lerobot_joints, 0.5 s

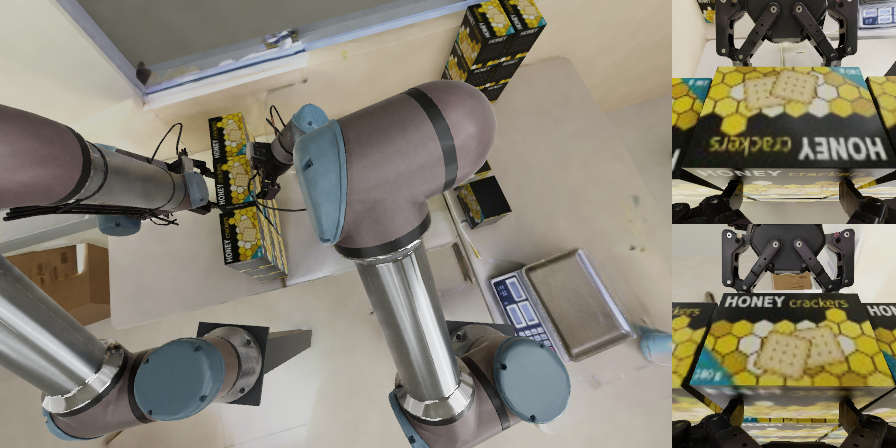R joints 118 -41 102 -161 -51 107, 468 263 332, -13 62 -78, 98 20 0, 88. L joints 107 -55 128 -163 -122 -87, 443 369 332, 11 -51 -85, -98 -19 -2, 88. Camera 83 1 1175, 29 4 -96, -1 -100 -4
{"right_j1.pos": 118.0, "right_j2.pos": -40.7, "right_j3.pos": 101.8, "right_j4.pos": -161.1, "right_j5.pos": -51.3, "right_j6.pos": 106.7, "right_grip.pos": 100, "left_j1.pos": 107.5, "left_j2.pos": -55.4, "left_j3.pos": 128.4, "left_j4.pos": -162.5, "left_j5.pos": -122.0, "left_j6.pos": -86.7, "left_grip.pos": 100}

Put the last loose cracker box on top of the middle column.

{"right_j1.pos": 118.6, "right_j2.pos": -39.9, "right_j3.pos": 101.4, "right_j4.pos": -162.0, "right_j5.pos": -50.8, "right_j6.pos": 106.9, "right_grip.pos": 100, "left_j1.pos": 107.1, "left_j2.pos": -54.3, "left_j3.pos": 128.3, "left_j4.pos": -163.8, "left_j5.pos": -122.5, "left_j6.pos": -86.7, "left_grip.pos": 100}
